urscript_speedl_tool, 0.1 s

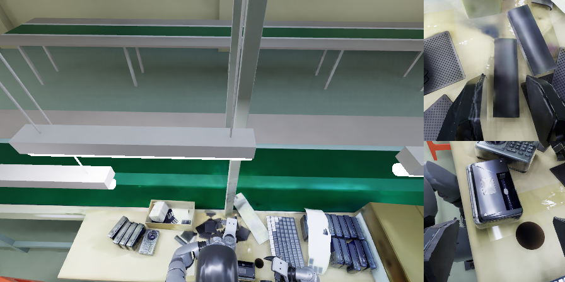R 222 988 212, -78 58 25, 31 0 95, 79. L 95 1059 401, 13 71 69, 98 1 -20, 32. Camera 1073, 0 72 69, 100 0 0

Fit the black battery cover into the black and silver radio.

speedl(in_tool([-0.005, -0.001, -0.026, -0.10, 0.01, 0.07]), a=5) # right
rq_move(0) # right
speedl(in_tool([0.000, 0.000, 0.000, 0.00, 0.00, 0.00]), a=5) # left
rq_move(152) # left
